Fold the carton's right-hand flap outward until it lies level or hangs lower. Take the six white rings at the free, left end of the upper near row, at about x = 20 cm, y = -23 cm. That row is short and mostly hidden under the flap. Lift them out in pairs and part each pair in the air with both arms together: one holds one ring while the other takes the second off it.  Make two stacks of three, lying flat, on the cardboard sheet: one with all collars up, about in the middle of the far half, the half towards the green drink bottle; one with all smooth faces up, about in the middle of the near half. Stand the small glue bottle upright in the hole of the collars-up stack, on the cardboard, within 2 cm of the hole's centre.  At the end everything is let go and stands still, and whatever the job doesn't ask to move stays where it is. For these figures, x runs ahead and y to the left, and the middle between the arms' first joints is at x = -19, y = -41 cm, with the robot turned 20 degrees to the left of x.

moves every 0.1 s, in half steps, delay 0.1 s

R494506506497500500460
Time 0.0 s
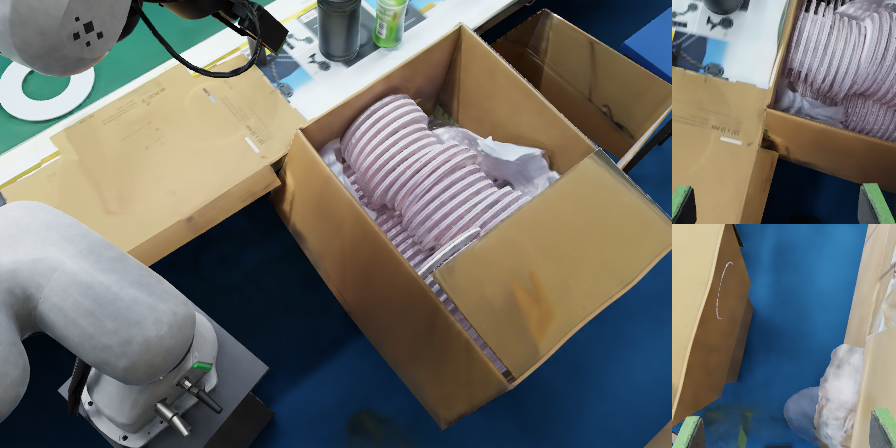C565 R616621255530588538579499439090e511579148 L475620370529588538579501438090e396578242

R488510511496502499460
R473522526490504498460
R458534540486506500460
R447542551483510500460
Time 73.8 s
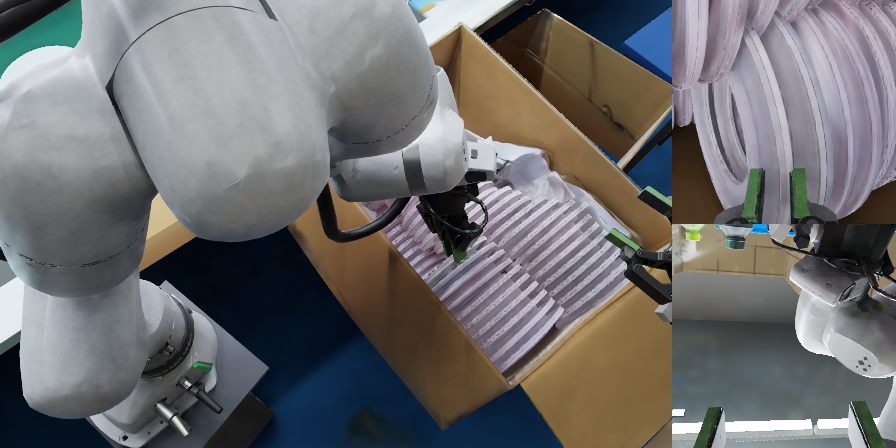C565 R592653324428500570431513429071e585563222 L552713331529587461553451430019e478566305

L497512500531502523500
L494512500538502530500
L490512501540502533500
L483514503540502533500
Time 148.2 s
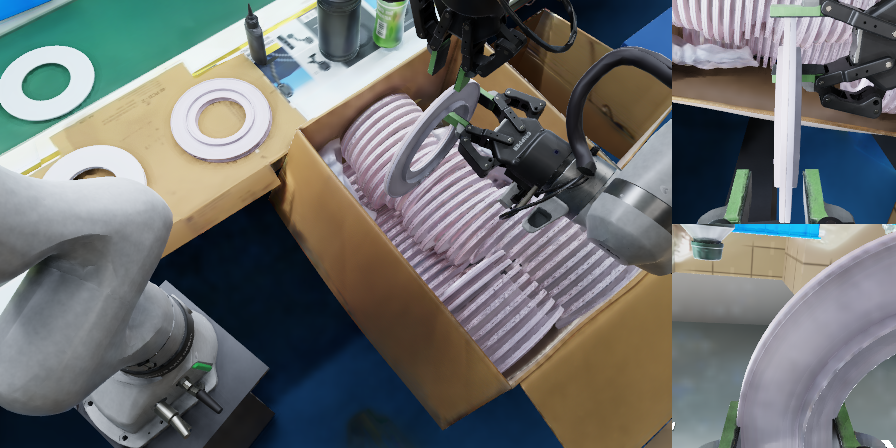C565 R544653369428500570431514429050e573568241 L533624356502600497575497434034e421554312

R500492497507500493490 L471498548454486481500
R497484497517500483490 L477504542451486481491
R494478494527500474490 L485508537451486478491
R493474493533500468490 L501512521452484479492
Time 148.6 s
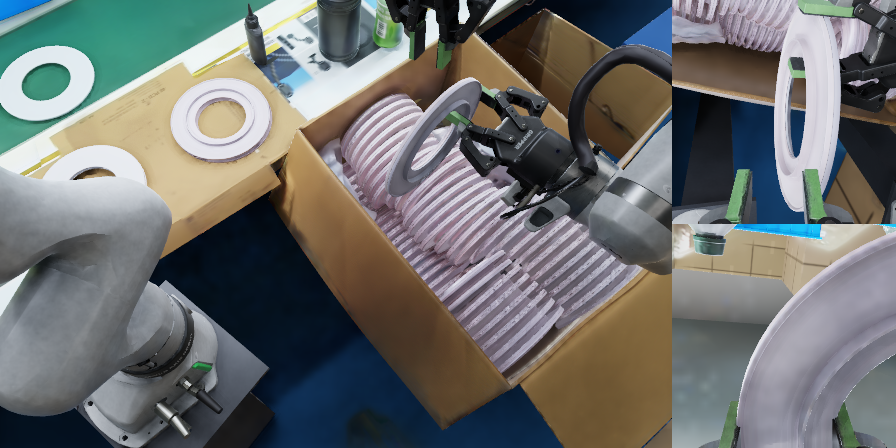C565 R544652369428500570432519430050e572568241 L528625363510597477580478444029e420554314

R490472490537500464490 L517518512454484478500
R487470490539500462490 L525522506455484479500
R486470488539500462490 L530526508458484482500
R482472487539500462490 L527528510458484482500
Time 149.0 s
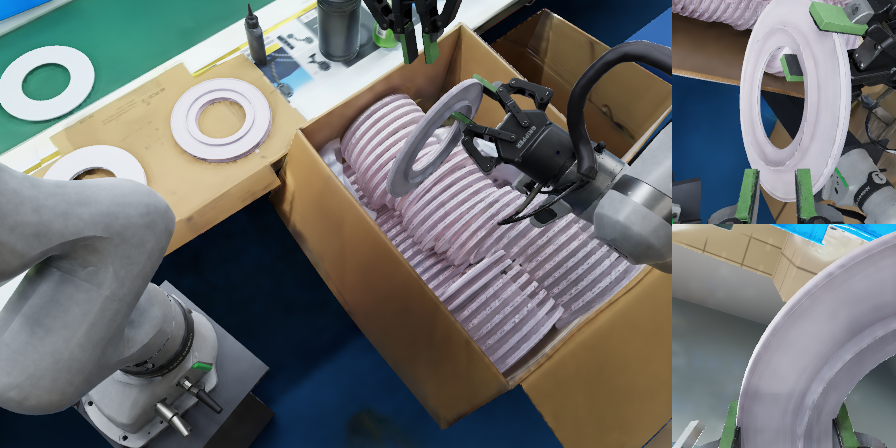C565 R543648368428500569437543435050e570565238 L527628364524586454581456461025e420556318

R480472486540500461490 L527528513461484482500
R478474485540502461490 L527526516461482482500
R478474485542502463490 L525524517461482480500
R476476487542502463490 L524522516459482478500
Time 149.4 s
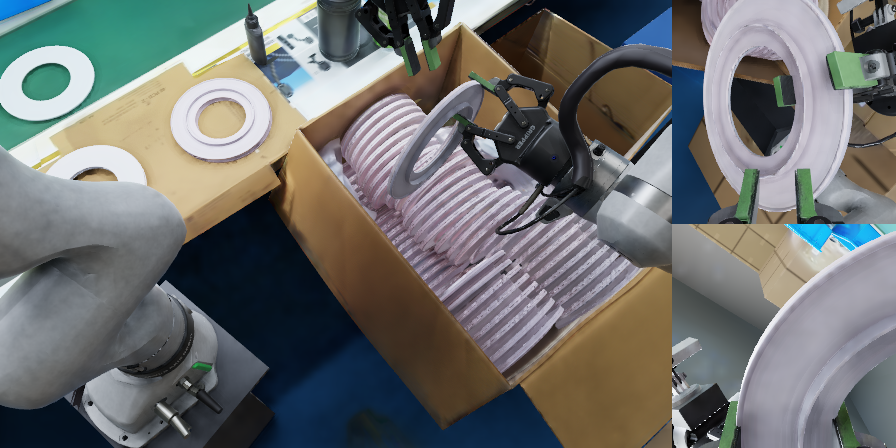C565 R541644365427501569450568446050e568562234 L529634365537569438580443484025e422558324

R478476488540504464490 L524518513458480477500
R476476487540504464490 L525516509454480472500
R476478487540504464490 L528514512452478471500
R475480485542504463490 L531516515450476471500
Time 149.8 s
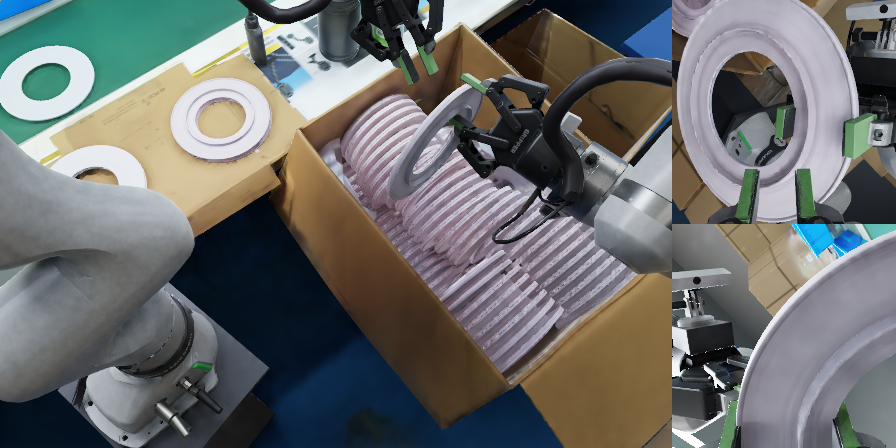C565 R538641362427501568465585461050e565560231 L529638365547553429577436503025e420562332

R476480484542504463490 L534516520450474471500
R475484483542504463490 L535518522448472472500
R476486484539504465490 L534516523451472475500
R480488491532504475490 L531510523462478481500
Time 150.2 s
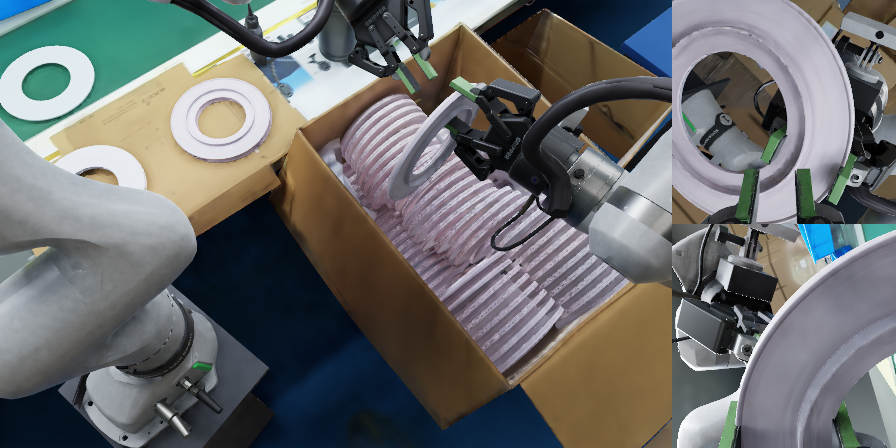C565 R535639358427501568482596479050e562558227 L530642366559529424568432527025e413570341

R483488494527504479490 L528508523468480484500
R485490495524504482490 L529508525472480485500
R485490495526504481490 L528510526472478485500
R484490498521502485490 L525510526478482488500
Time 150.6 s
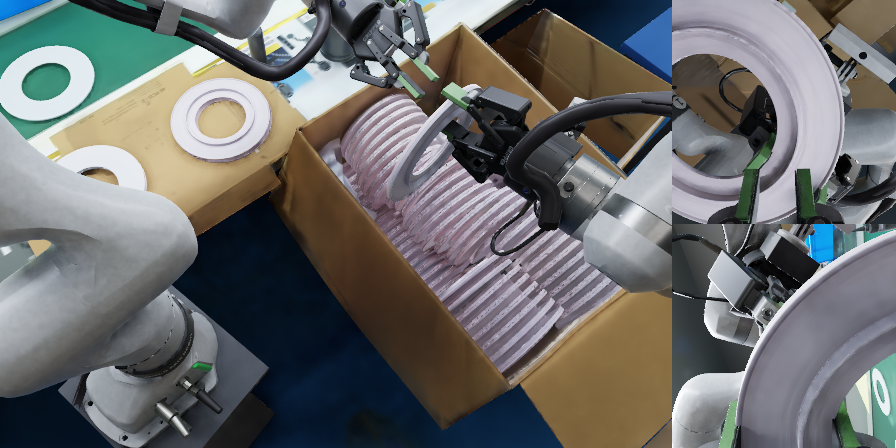C565 R533639356427501569491599489050e561557225 L532643366564515425562433540025e408577347

R486488500520502486490 L522512526479482490500
R487488501519504488490 L522512526479482490500
R490488504514504492490 L522510526483484491500
R493490504511504495490 L519508523489486494500
